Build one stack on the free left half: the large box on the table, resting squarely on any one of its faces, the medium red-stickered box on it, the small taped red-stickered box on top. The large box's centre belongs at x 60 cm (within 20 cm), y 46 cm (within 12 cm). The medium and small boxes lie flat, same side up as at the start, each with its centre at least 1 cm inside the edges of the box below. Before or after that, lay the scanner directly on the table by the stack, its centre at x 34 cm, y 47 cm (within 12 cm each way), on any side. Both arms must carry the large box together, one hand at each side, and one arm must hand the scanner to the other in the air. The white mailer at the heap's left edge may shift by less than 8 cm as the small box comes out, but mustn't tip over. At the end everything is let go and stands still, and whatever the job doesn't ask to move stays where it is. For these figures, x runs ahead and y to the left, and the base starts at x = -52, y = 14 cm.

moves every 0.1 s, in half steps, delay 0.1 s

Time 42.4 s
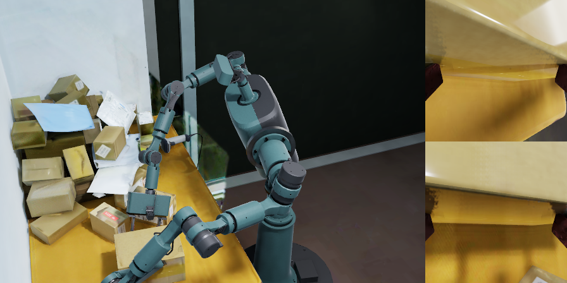C535 R438814557488578438409466475086e462718662 L451814517532566568578441521086e486722479 E500572

R500504502 L498502500
R500502502 L498502500
R499502504 L500502498
R499502504 L501502496
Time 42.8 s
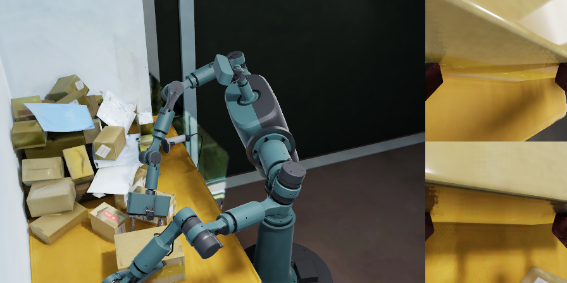C535 R438814558488577438409466476086e462719663 L451814517531565569578441521086e486723479 E500572

R499498510 L502498488
R495496518 L505496482
R494498513 L502496488
R497488510 L501488492
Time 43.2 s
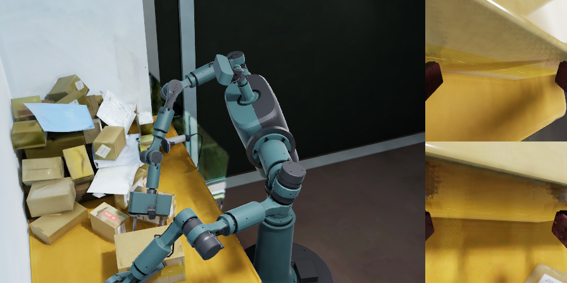C535 R438815560489577438409467475086e461717665 L451814515531565569577440521086e487722478 E500572

R498478512 L503478490
R496476512 L504476488
R497476510 L502474488
R497474508 L501474490
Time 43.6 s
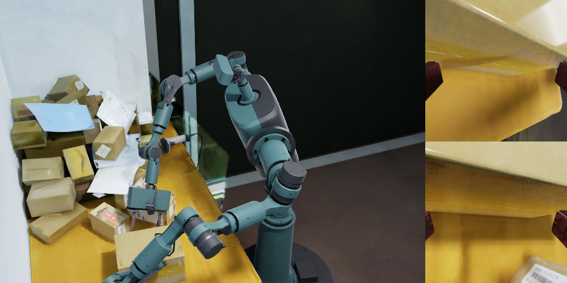C535 R438811562489577438409467475086e460714667 L452810513531565569578441521086e488720477 E500572

R497472508 L501472492
R497474508 L501474492
R497486504 L501486496
L498496500
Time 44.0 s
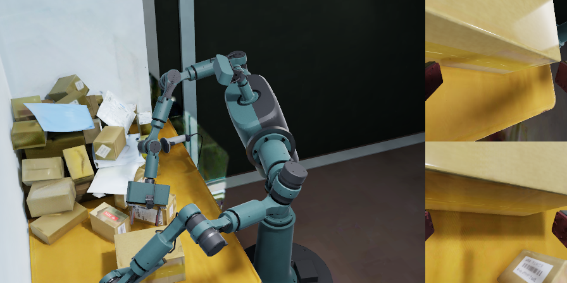C535 R437805563488577438409466475086e459709669 L452804511531565569578441521086e489716476 E500572

hold
hold
R504500503e500496502
R509496507498504502500e502486502
R516494515498508502500e505474505
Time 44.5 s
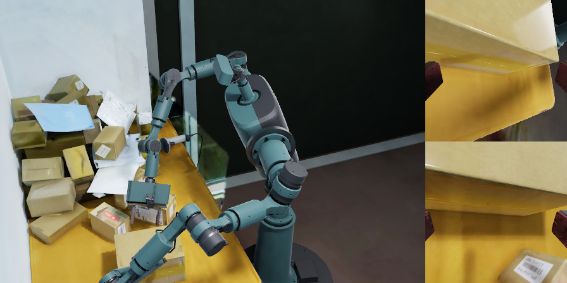C535 R439805564488577437409466476086e460707669 L452804511531565569578441521086e489716475 E500572

R521490523498512502500e507464505
R526488532498514502500e511454506
R530488545496518501500e515448508
R530486559496520501500e519442511
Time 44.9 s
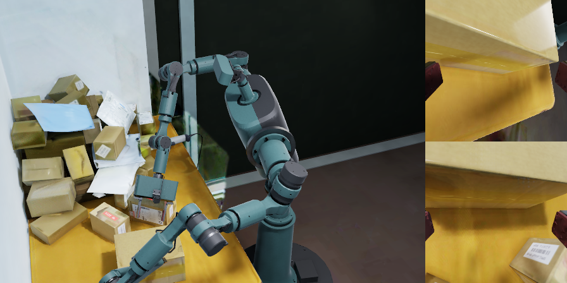C535 R443803570481576437407465486086e462699670 L452804511531565569578441521086e489716475 E500572

R532482569495520503500e523438511
R531478577494524501500e527438512
R524474582492524501500e528442512
R522472582492524501500e530444513
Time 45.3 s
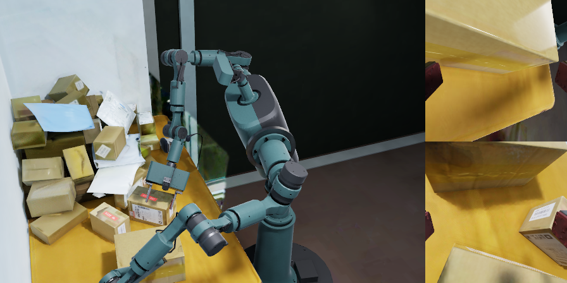C535 R450798587468572438407464507086e467685673 L452804511531565569578441521086e489716475 E500572

R520470582492524501500e531450511
R519470576494520501500e529456510
R517474563494518501500e525466510
R511478546494514501500e519476507
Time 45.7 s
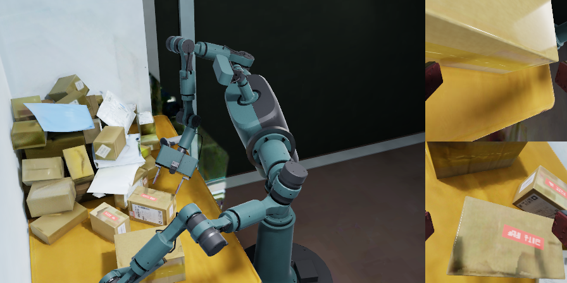C535 R454793602459569440409465522086e472677675 L452804511531565569578441521086e489716475 E500572

R506488527496508499500e512484504
R502496510e504494503
hold
hold
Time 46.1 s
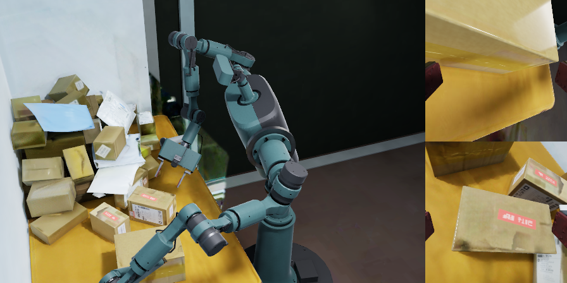C535 R455790607456567441410466528086e474674676 L452804511531565569578441521086e489716475 E500572

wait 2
R483516516e481516505
R453558558498504502500e438556525
R444594593498506500500e411590539
R468582580e432576536
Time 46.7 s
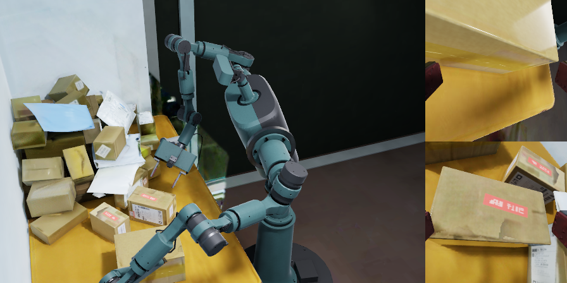C535 R448798615454566441411465529086e468680679 L452804511531565569578441521086e489716475 E500572

R490538537e471536518
R499508506
hold
hold
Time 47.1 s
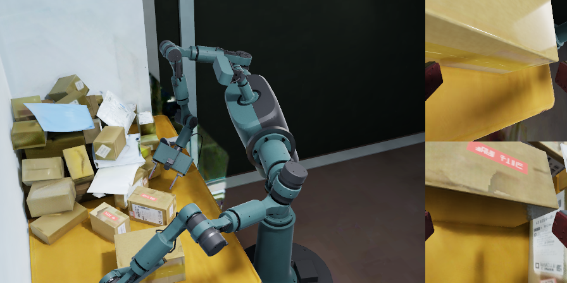C535 R446806623454567441411466531086e460688683 L452804511531565569578441521086e491714473 E500572

hold
L503474494505496505500e515484482
L506426485518492513500e548458451
L504416486522492515500e554460447
L501456492511494508500e530480472
L500490498
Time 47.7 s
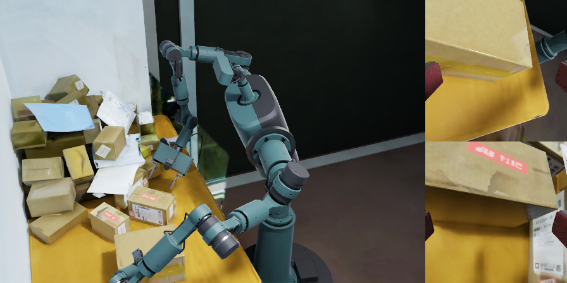C535 R446806622454567441411466530086e460688683 L453791508522559577581444519086e497709468 E500572

hold
hold
hold
L490502511499504506500e493496507
L467504546497510518500e477488529
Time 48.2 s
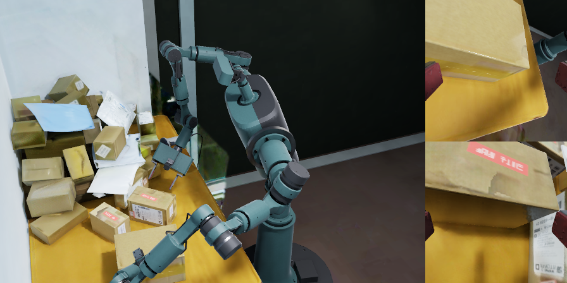C535 R446806622454567441411466530086e460688682 L453792509522560577582445519086e496708469 E500572

L440504590497518532500e459478555
L424506628496526542500e447472581
L423512660495532548500e442468602
L434520682494534550500e445468621
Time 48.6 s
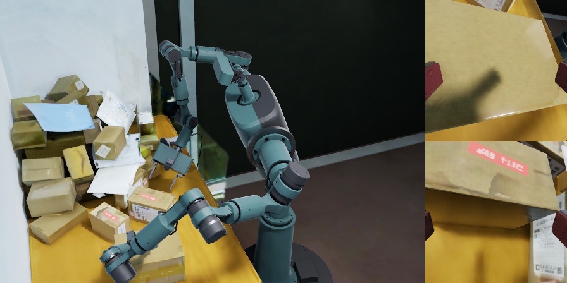C535 R446806622455567441411466530086e460688682 L438794535516568572596474504086e488703484 E500572

L451528689492534549500e454472630
L475534678489534545500e466478630
L494542661488532539500e477484626
L506544630489528533500e485492609
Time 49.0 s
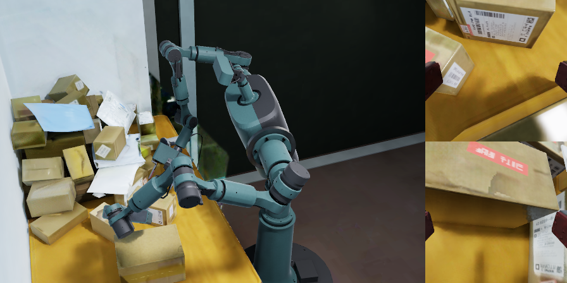C535 R446806622454567441411466530086e460688683 L431801574508577564597508479086e480698509 E500572

L514538593490520523500e494496582
L514524553494512511500e499498548
L505508519497504504500e499500518
hold
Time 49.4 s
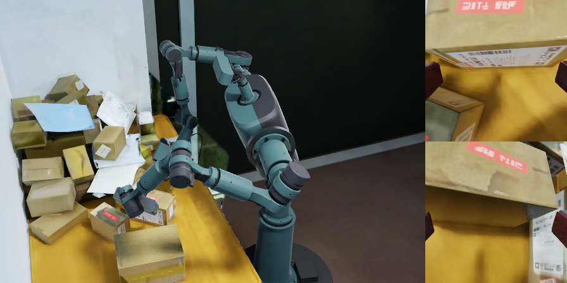C535 R446806623454567441411466531086e460689683 L434806587506580560593516468086e478697523 E500572

hold
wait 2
R496510499 L497512504
R492522499 L495522505
R492520497 L497518506
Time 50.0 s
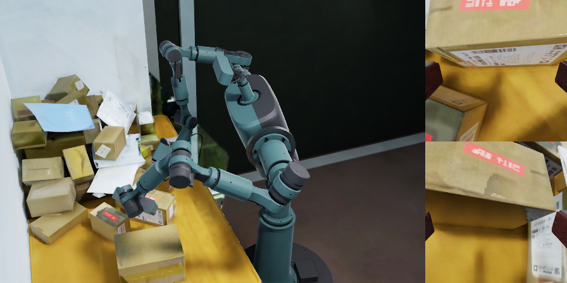C535 R445807622454566441411466531086e460690683 L432807587505580559593517468086e478698523 E500572

R494520497498498500500 L497518506
R492524497 L497524508
R494520497 L499520506
R494520497 L501520506
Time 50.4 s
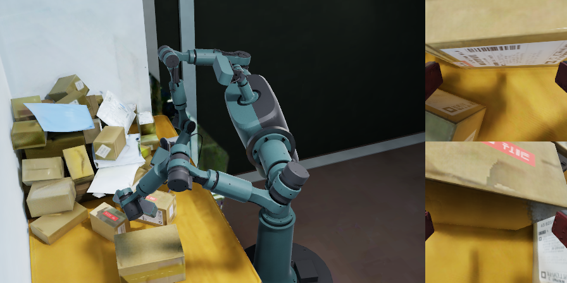C535 R443811622455566440411466530086e457695682 L432811589506580559593517469086e477702524 E500572

R495526495 L499522508500498500500
R497520495 L501520506
R497520493 L503520507
R497524491 L503524509
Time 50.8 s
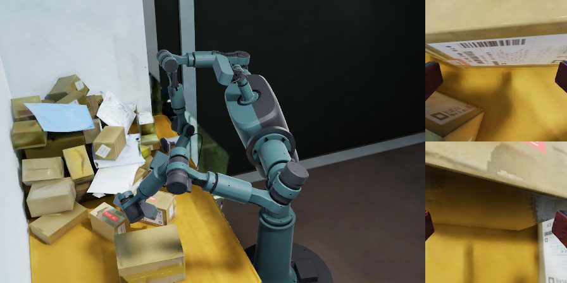C535 R442816621455566440411466530086e456699681 L432816590505580559594517470086e476706525 E500572

R499518494 L503518507
R497512491 L504510511
R496508487 L504508515
R498504490 L504504511
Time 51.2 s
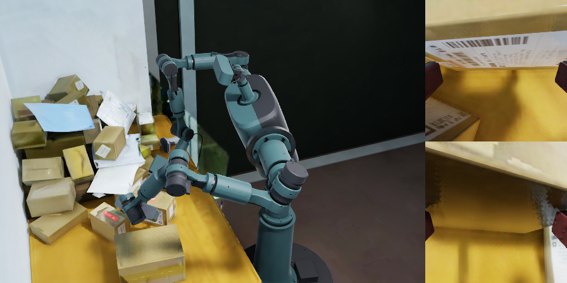C535 R441819619454566440411466530086e456702680 L433819592505581559594517469086e475708526 E500572

R499502494 L503502505
R499500496 L501500504
R499498496 L501498504
R499498494 L501498504
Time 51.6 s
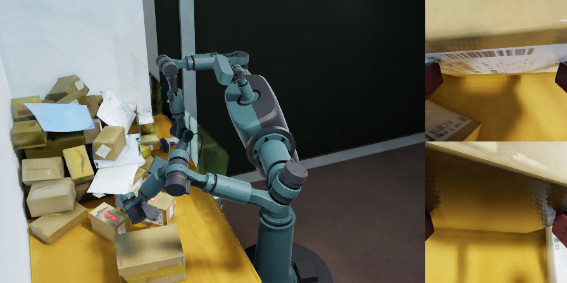C535 R441820618454566441411466530086e456703679 L432820593504581559594517469086e475708527 E500572

R499496496 L501496504
R499494496 L501494504
R499494496 L503494505
R501492496 L501492504
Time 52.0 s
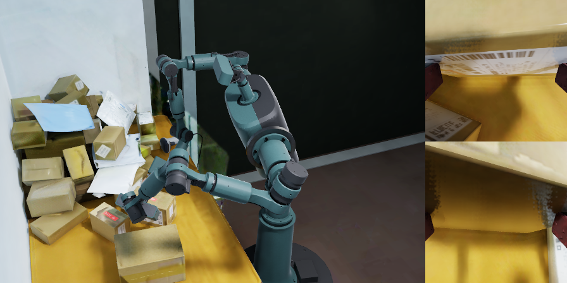C535 R441820618455567441411466530086e456702679 L433819593504581558594517469086e475708527 E500572

R501490496 L501490506
R499488496 L501488504
R499486496 L501486504
R499478496 L501478504
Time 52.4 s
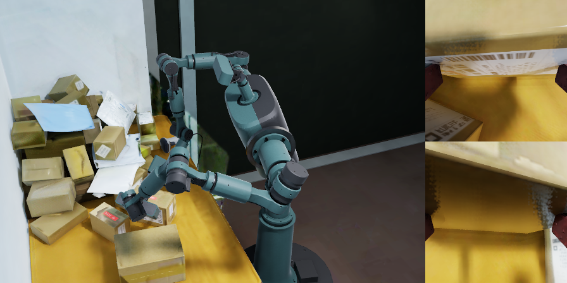C535 R441818618455567441411467530086e457700679 L433817593504581558593517469086e476706528 E500572

R501472496 L501472504
R501470496 L501470504
R498470498 L501470504
R498470498 L501470504
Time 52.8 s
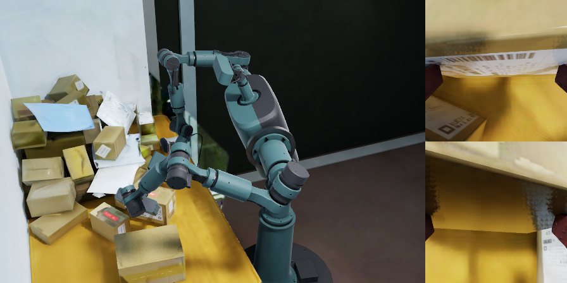C535 R441813618455567441411467530086e458695680 L433812593504581558593517469086e477702528 E500572

R501470496 L502470502
R501470496 L502470502
R499468496 L501468504
R499474496 L501474504
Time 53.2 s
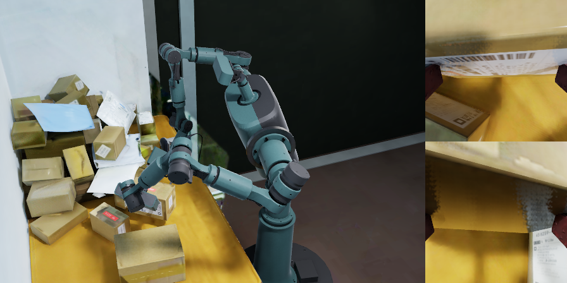C535 R441807618455567441411467530086e460689682 L433806593504581558593517469086e478698528 E500572

R500474498 L499474504
R500472498 L501470504
R501470496 L501468504
R501470496 L501470504
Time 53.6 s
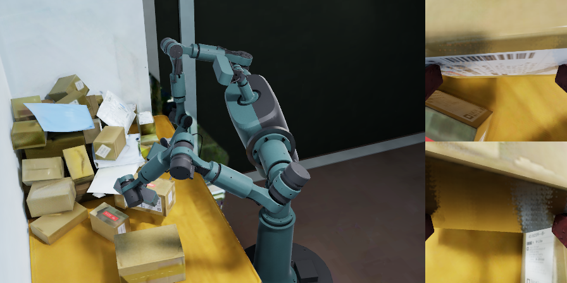C535 R441802618455567441411467530086e462684684 L433801593504581558593517469086e480694528 E500572

R498474498 L501474504
R499486496 L502486502
R501494496 L502496502
R500498498 L501498504
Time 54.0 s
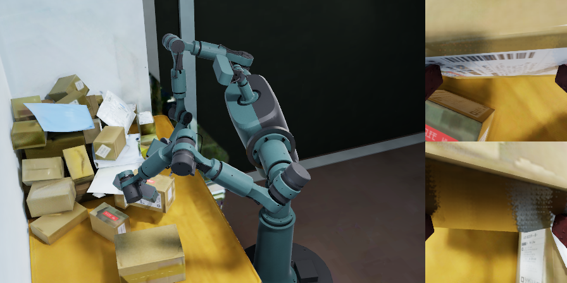C535 R441798618455567441411467530086e464680686 L433797593504581558593518469086e481690528 E500572

R501498496 L501498504
R501496496 L501498504
R498496498 L501498504
R501498496 L501498504
R501498496 L501498504
L504498503
R501498496 L504498503
L501498504
R501498496 L501498504
R501498496 L501498504
R500486498 L501486504
R499472496 L502474502
R499468494 L502470502
R501470496 L502470502
